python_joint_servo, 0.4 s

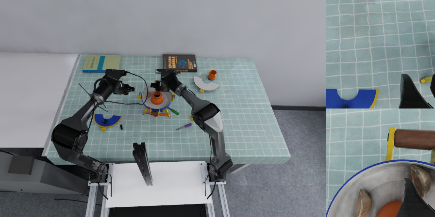R joints 34 122 -105 -8 50 39, 452 -13 142, 44 16 -88, 3 -99 -17, 30. L joints -24 87 -76 11 53 -22, 378 189 220, 50 -4 -87, -8 -100 0, 27. Camera -194 -8 968, 52 -2 -85, -1 -100 2
right.servo_j([0.589, 2.129, -1.828, -0.140, 0.870, 0.684])
right.gripper.move(0.030)
left.servo_j([-0.416, 1.523, -1.326, 0.191, 0.932, -0.381])
left.gripper.move(0.027)

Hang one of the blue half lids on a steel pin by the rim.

right.servo_j([0.595, 2.056, -1.852, -0.129, 0.971, 0.675])
right.gripper.move(0.029)
left.gripper.move(0.026)
